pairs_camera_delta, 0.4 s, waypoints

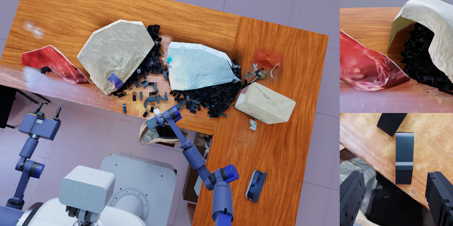R -55 29 1294, -6 -3 100, 91 -42 4, 36. L -569 -28 1088, 23 -88 42, 97 25 -1, 82. Camera 1671, 0 -10 -99

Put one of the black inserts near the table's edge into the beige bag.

R: position x=+7 y=+0 z=+61 rotation rx=+0.4 ry=-0.5 rz=+0.1 grip=+1 | L: position x=+0 y=+0 z=+0 rotation rx=-0.1 ry=+0.0 rz=+0.0
